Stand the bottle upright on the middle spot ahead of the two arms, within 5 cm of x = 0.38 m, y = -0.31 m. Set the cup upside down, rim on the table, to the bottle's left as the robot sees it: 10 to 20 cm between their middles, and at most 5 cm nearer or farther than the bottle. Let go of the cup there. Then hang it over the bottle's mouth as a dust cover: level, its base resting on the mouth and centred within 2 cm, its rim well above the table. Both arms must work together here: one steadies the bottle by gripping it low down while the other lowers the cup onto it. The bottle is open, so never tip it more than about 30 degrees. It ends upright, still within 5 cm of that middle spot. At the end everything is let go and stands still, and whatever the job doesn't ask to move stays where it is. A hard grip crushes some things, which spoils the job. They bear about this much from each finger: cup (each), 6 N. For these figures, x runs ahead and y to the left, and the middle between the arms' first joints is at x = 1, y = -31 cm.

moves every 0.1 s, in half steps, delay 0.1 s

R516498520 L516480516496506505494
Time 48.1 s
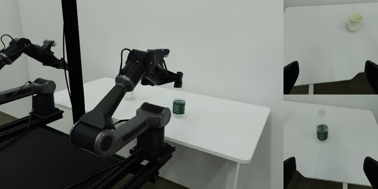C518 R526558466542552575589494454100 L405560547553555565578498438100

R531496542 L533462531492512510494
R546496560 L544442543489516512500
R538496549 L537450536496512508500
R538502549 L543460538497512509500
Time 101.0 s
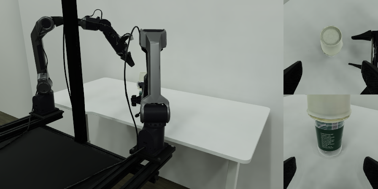C518 R507602541494539592600500506099 L489557556556582513523500403090

hold
hold
hold
hold
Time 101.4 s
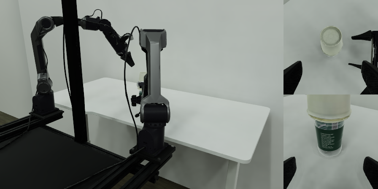C518 R507602541494539592600500506099 L489557556556582513523500403090

done
